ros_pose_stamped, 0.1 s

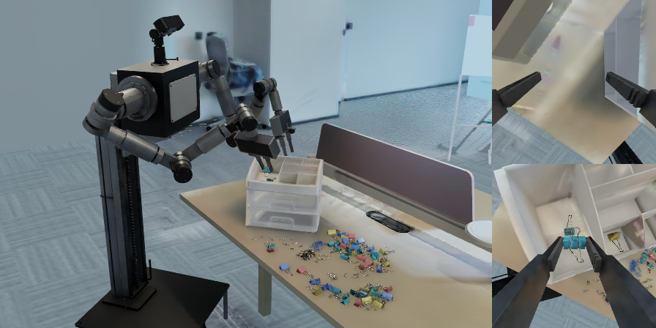R 378 117 229, 14 51 -85, 97 -26 1, 32. L 391 391 206, 29 -3 -96, 1 -100 4, 92. Camera 944 -1678 932, -32 88 -34, 94 34 0
right_pose: {position: {x: 0.3781, y: 0.1173, z: 0.2295}, orientation: {x: -0.762, y: -0.586, z: -0.221, w: 0.165}}
right_gripper: {position: 0.0317}
left_pose: {position: {x: 0.3909, y: 0.3910, z: 0.2064}, orientation: {x: 0.989, y: 0.008, z: 0.147, w: 0.017}}
left_gripper: {position: 0.0920}

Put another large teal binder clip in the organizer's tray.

right_pose: {position: {x: 0.3788, y: 0.1173, z: 0.1967}, orientation: {x: -0.761, y: -0.587, z: -0.220, w: 0.166}}
right_gripper: {position: 0.0264}
left_pose: {position: {x: 0.3908, y: 0.3911, z: 0.2062}, orientation: {x: 0.989, y: 0.009, z: 0.147, w: 0.017}}
